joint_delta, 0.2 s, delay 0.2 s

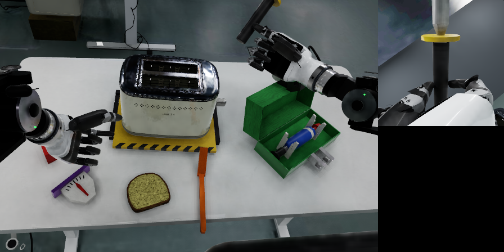R joints 86 -34 -3 92 37 -18 21, 521 -28 351, 30 82 49, 80 7 -60, 19, tips 19 132 183, 23 172 204, 3 129 154, -17 138 147, -37 148 142. L joints -117 67 40 -103 -33 13 39, 396 240 183, 44 -84 -30, 3 35 -94, 45, tips -27 98 198, -31 176 207, -4 124 152, 14 136 145, 32 148 139. Camera -3 196 690, 62 -16 -77, -11 -99 12

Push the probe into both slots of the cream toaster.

R430617660470745476490481 L500500500500500500500499i500500500
